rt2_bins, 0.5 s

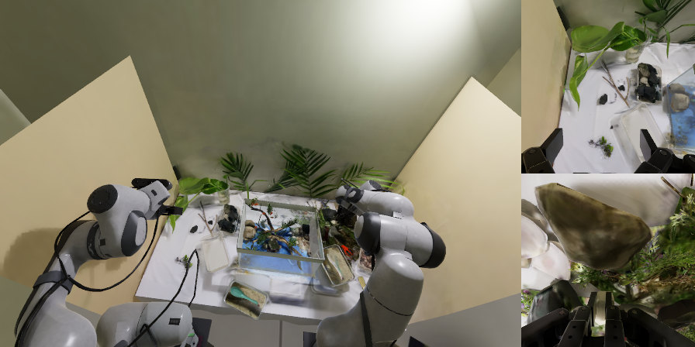R 611 -422 33, 0 20 -98, -97 -22 -5, 13. L 349 373 389, 47 0 -88, 4 -100 3, 88. Camera -73 -5 1109, 68 4 -73, 10 -99 3

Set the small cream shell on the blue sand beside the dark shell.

0 129 125 141 128 128 128 254 128 128 128 128 128 128 0
